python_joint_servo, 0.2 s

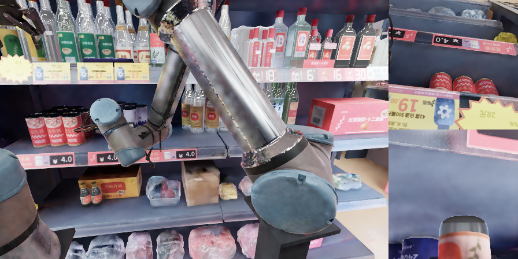R joints 135 -51 116 -209 -126 24, 485 155 -243, 88 5 -47, -6 100 0, 44. L joints 73 -126 112 -101 -81 -15, 372 367 66, 45 2 -89, -2 100 2, 88. Camera -330 35 30, 91 -24 -33, -25 -97 0
right.servo_j([2.361, -0.897, 2.030, -3.643, -2.192, 0.419])
right.gripper.move(0.044)
left.servo_j([1.273, -2.191, 1.958, -1.769, -1.418, -0.265])
left.gripper.move(0.088)

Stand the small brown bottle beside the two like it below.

right.servo_j([2.361, -0.907, 2.032, -3.639, -2.192, 0.416])
right.gripper.move(0.004)
